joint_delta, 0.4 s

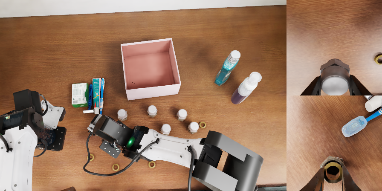R joints 62 109 63 -12 3 5, 217 142 40, 28 41 -87, 84 -55 1, 19. L joints 15 73 49 -63 0 23, 195 301 102, 4 1 -100, -14 -99 -2, 31. Camera 18 17 894, 37 0 -93, -4 -100 -2

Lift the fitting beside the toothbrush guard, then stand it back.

R500500500505499500525 L500500500500500500488
